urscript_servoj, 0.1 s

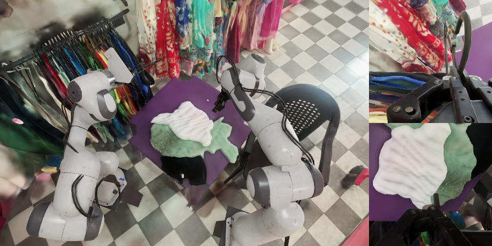R joints 37 7 -13 -101 26 102 -73, 479 -70 334, -25 33 -91, -97 -2 26, 49. L joints 25 -63 -25 -153 -50 142 -109, 438 342 510, 81 -12 -58, -45 -76 -48, 7. Camera -97 -93 1292, 41 14 -90, 32 -95 0
servoj([0.6469, 0.1298, -0.2304, -1.7695, 0.4536, 1.7823, -1.2715]) # right
rq_move(111) # right
servoj([0.4362, -1.0916, -0.4330, -2.6656, -0.8765, 2.4832, -1.9098]) # left
rq_move(235) # left

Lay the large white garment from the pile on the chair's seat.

servoj([0.7224, 0.2201, -0.1923, -1.7302, 0.3538, 1.9126, -1.0971]) # right
rq_move(110) # right
servoj([0.6324, -1.2370, -0.3886, -2.7068, -0.7757, 2.3711, -2.1577]) # left
rq_move(255) # left
